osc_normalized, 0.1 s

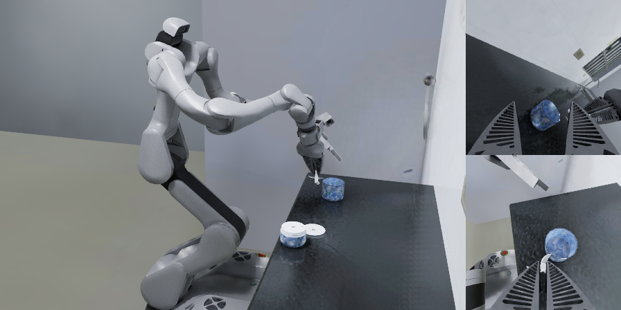R 418 17 128, 12 45 -88, 97 -25 1, 10. L 460 218 143, 59 -74 -31, -42 -61 67, 100. Base. Camera 659 -1848 874, -28 90 -34, 95 30 0

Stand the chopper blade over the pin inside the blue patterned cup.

[0.069, 0.049, 0.006, -0.001, -0.002, -0.010, 0.95, 0.000, 0.000, 0.000, 0.000, 0.000, 0.000, -0.70, 0.000, 0.000, 0.000]
